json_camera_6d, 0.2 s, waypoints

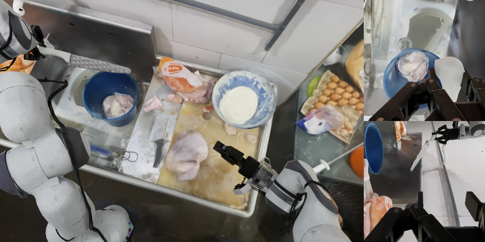R 131 93 1003, -82 -55 17, 0 -29 -96, 60. L -550 -275 1062, -2 16 99, 13 -98 16, 35. Camera 1518, 0 -30 -95
{"right": {"position": [0.131, 0.093, 1.003], "rotation": [-0.576, 0.782, -0.239, 0.001, -0.292, -0.957], "gripper": 0.060}, "left": {"position": [-0.550, -0.275, 1.062], "rotation": [-0.992, -0.128, 0.000, 0.127, -0.979, 0.158], "gripper": 0.035}}

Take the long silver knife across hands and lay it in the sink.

{"right": {"position": [0.130, 0.093, 1.002], "rotation": [-0.570, 0.784, -0.244, 0.008, -0.292, -0.956], "gripper": 0.060}, "left": {"position": [-0.645, -0.285, 1.114], "rotation": [-0.923, -0.385, -0.018, 0.368, -0.894, 0.255], "gripper": 0.000}}
